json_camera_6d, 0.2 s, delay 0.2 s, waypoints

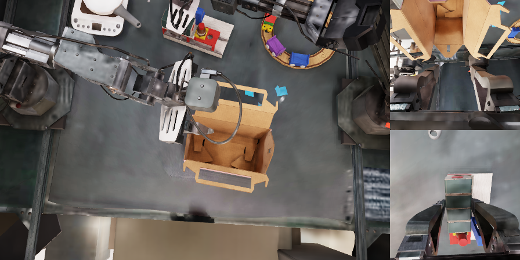R -47 -295 909, -25 8 97, 36 -92 17, 36. L 33 -27 668, 70 27 66, 20 -96 19, 49. Camera 928, 1 -20 -98
{"right": {"position": [-0.047, -0.295, 0.909], "rotation": [-0.900, -0.389, -0.199, 0.359, -0.918, 0.171], "gripper": 0.036}, "left": {"position": [0.033, -0.027, 0.668], "rotation": [-0.687, 0.005, 0.727, 0.196, -0.962, 0.192], "gripper": 0.049}}

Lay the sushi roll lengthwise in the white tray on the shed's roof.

{"right": {"position": [-0.044, -0.298, 0.910], "rotation": [-0.897, -0.397, -0.195, 0.369, -0.915, 0.164], "gripper": 0.029}, "left": {"position": [0.033, -0.026, 0.666], "rotation": [-0.691, 0.000, 0.723, 0.201, -0.961, 0.192], "gripper": 0.050}}
